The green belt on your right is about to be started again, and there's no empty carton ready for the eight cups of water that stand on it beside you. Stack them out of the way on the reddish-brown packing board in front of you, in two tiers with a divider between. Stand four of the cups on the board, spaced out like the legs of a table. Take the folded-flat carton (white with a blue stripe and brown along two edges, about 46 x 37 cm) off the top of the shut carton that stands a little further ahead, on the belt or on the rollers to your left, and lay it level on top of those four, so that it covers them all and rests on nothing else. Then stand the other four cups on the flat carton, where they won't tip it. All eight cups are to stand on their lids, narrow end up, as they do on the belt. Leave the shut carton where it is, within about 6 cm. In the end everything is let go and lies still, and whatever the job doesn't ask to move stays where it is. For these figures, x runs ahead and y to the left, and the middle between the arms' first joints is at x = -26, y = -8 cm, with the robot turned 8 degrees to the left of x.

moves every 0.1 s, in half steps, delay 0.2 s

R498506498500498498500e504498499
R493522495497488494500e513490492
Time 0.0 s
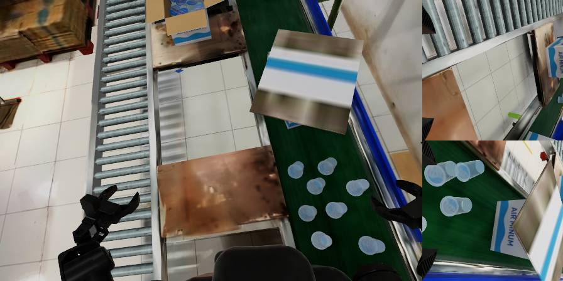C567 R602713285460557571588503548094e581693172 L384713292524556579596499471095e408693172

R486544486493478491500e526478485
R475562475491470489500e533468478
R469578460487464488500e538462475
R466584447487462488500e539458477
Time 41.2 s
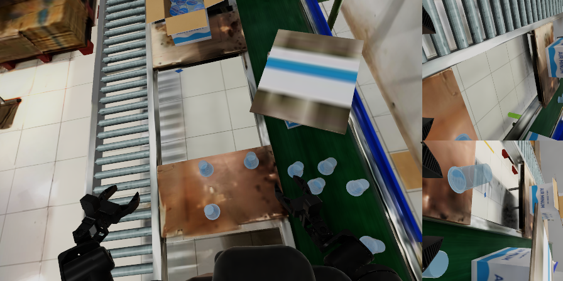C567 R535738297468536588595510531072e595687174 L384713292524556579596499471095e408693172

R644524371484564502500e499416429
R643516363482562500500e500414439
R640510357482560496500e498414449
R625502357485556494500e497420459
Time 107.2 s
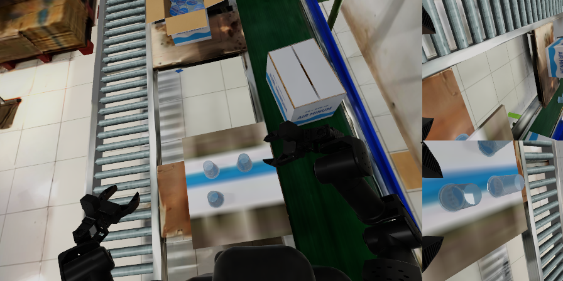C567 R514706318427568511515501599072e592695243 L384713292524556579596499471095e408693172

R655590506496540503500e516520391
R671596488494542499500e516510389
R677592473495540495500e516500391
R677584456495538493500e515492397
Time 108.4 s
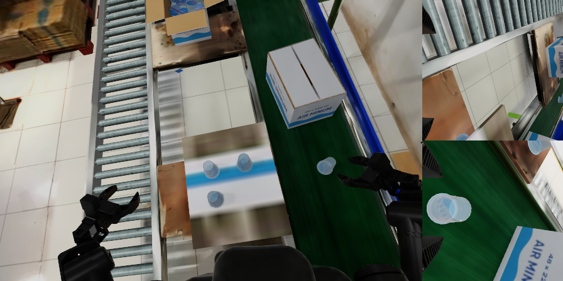C567 R589741309449572547568500574072e599696197 L384713292524556579596499471095e408693172

hold
R488522513e494506513
R462566542e481520540
R433596564e470530561
R433580552e473524553
R465536524e486510526
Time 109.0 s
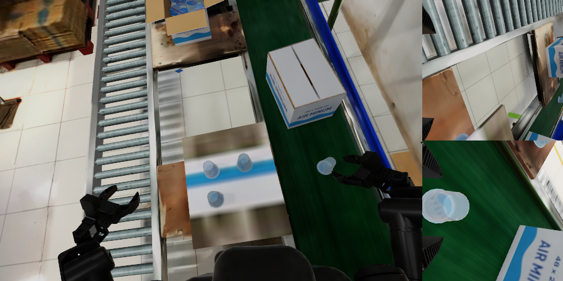C567 R585750314450572548568499573072e597698201 L384713292524556579596499471095e408693172

R493506507
hold
hold
hold
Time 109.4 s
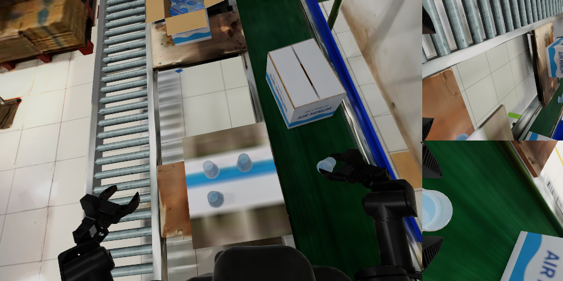C567 R578757319449572547568500574072e594701206 L384713292524556579596499471095e408693172

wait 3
R500500500500500500460
R500500500500500500460
R500500500500500500460
R498500498500500500473
R498500498500500500473
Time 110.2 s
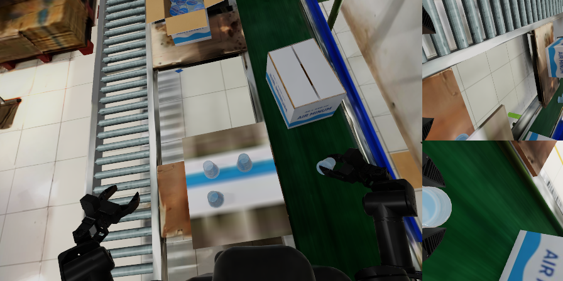C567 R578757319449572547568500574051e594701206 L384713292524556579596499471095e408693172

R500500500500500500473
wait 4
R488488502500496500490e501500506
R458456513498488502490e508498519
R419410522500480502490e513494536
R391370520504472501490e516492544
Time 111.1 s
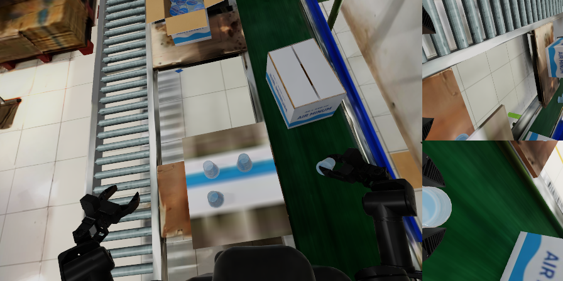C567 R576756319448573545567501575051e594700207 L384713292524556579596499471095e408693172

R375356500504468501490e518490551
R378358480504468501490e520486551
R390374464502472500490e518486547
R415402459502478502490e513488538
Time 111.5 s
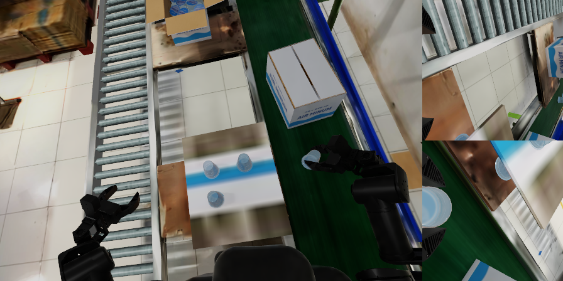C567 R555732319440573534551503586051e597699216 L384713292524556579596499471095e408693172

R447438471502486502490e507492523
R479474487502494500490e503496510
R494492497
hold
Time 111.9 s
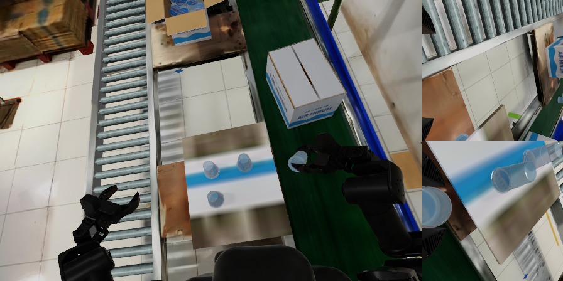C567 R540716312435572526540503592051e600697222 L384713292524556579596499471095e408693172

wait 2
R484500496500496500490e499500506
R446502481500484500490e492504515
R398504461500470500490e481508526
R363504438502458502490e472510533
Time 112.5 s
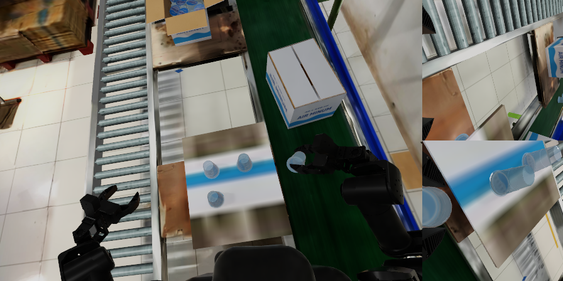C567 R538716311435572524537503593051e599697223 L384713292524556579596499471095e408693172

R349502418502452502490e467512534
R355500405502452500490e467510536
R373498403504456501490e470506532
R404498415504462501490e477504525
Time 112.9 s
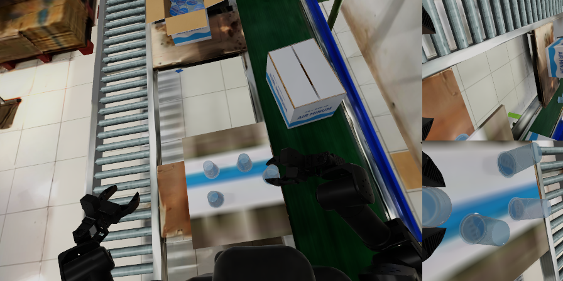C567 R511717298431572505509502600051e594698229 L384713292524556579596499471095e408693172

R444496446502476500490e484502518
R479496479500490500490e493500509
R494496497
hold
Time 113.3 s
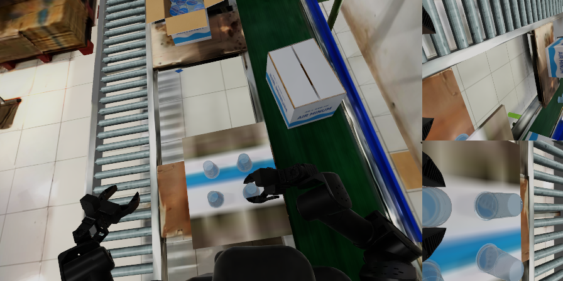C567 R495717284431572491488501599051e590699233 L384713292524556579596499471095e408693172

hold
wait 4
R500512498
R500524498
R500532498
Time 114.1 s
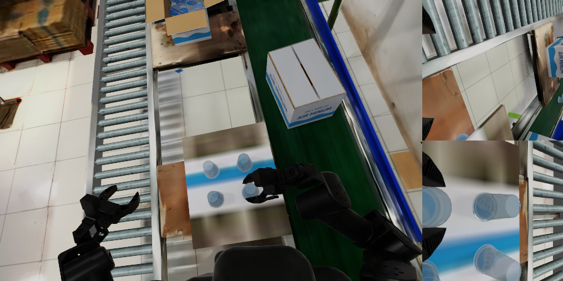C567 R494717284431572491487500599051e590699234 L384713292524556579596499471095e408693172

R500524500
R500512500
R500504500
R500502500502502500521
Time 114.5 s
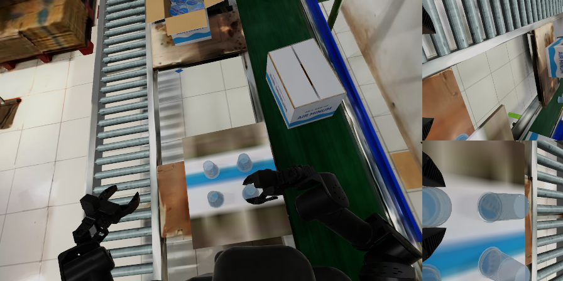C567 R494722284432572490487501599051e590700231 L384713292524556579596499471095e408693172

R500502500500502500521
R500502500500500500518
R502502500500500500508
hold
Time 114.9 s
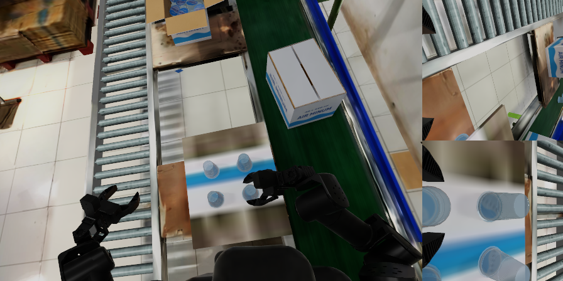C567 R494722284431572491487500599067e590700231 L384713292524556579596499471095e408693172

hold
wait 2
R508490499
R516476500
R534444504
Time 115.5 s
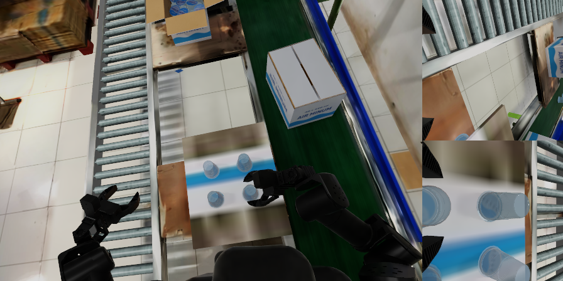C567 R495722284431572491487500599071e591700231 L384713292524556579596499471095e408693172

R547418510
R553406515
R551408513e545456542
R537432511e542456536
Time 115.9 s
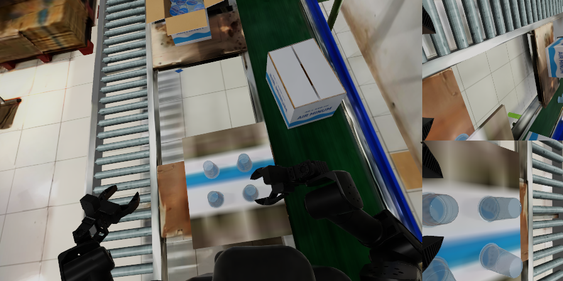C567 R502710284431572490487502599071e595697234 L384713292524556579596499471095e408693172

R526456514
R511480506
R504492502
hold
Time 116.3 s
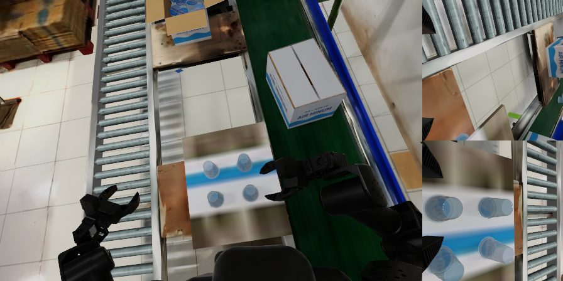C567 R509698285431572491487500599071e601690240 L384713292524556579596499471095e408693172

hold
hold
hold
hold
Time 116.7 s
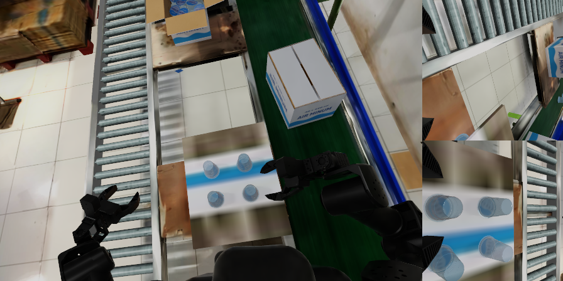C567 R509697285431572491487500599071e601690240 L384713292524556579596499471095e408693172

hold
hold
hold
hold
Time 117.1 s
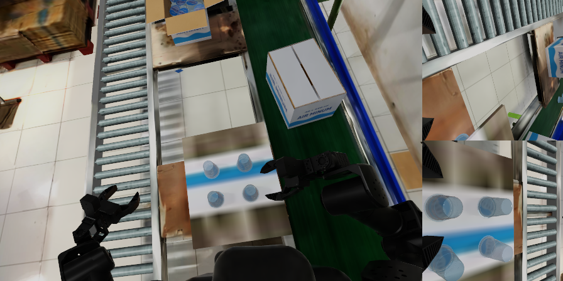C567 R509697285431572491487500599071e601690240 L384713292524556579596499471095e408693172

hold
hold
hold
hold
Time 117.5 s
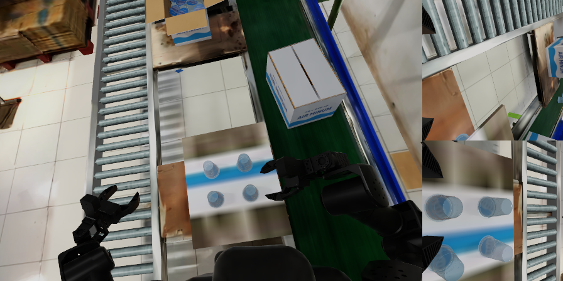C567 R509697285431572491487500599071e601690240 L384713292524556579596499471095e408693172

done
